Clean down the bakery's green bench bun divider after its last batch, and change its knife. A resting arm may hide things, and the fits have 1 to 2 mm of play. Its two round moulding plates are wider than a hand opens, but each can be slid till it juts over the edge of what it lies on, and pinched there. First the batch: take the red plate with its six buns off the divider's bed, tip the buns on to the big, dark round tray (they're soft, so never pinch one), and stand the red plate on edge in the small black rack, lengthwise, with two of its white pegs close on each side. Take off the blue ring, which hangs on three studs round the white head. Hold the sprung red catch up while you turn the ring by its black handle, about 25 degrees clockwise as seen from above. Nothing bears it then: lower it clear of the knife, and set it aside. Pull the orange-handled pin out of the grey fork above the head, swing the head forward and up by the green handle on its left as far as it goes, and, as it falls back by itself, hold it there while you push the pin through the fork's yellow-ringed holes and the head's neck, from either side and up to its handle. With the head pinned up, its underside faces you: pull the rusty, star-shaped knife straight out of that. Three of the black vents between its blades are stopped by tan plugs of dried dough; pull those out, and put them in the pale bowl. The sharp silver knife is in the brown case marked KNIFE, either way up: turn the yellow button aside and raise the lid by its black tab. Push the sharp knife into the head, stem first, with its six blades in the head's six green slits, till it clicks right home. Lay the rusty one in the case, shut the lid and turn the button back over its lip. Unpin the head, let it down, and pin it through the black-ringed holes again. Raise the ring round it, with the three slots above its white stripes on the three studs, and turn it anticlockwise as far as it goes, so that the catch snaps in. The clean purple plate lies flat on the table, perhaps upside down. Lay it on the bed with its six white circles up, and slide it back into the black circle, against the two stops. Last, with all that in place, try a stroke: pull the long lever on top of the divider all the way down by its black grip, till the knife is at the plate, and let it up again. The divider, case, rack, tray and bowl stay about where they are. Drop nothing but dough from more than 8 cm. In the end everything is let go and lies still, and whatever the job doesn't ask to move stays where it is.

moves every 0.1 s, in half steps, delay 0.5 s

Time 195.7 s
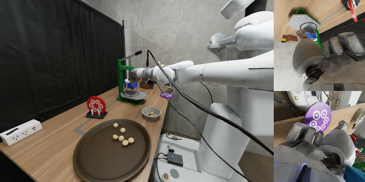C519 R583584494469557424552443436086e702531475 L499543412476587543411462526093e587501293

R526488502475524490492
R525490504476524492494
R525490504476524492492
R525490504475524490494
R525490504476524489491e507496498
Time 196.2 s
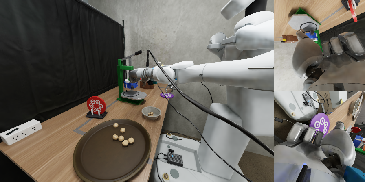C519 R592583494456540420529422445068e703532469 L499543412476587543411462526093e587501293

R525490504476524489494e508494499
R526492505476524489492
R526492505476524489495
R525492504475524490500
R524492506476524492500
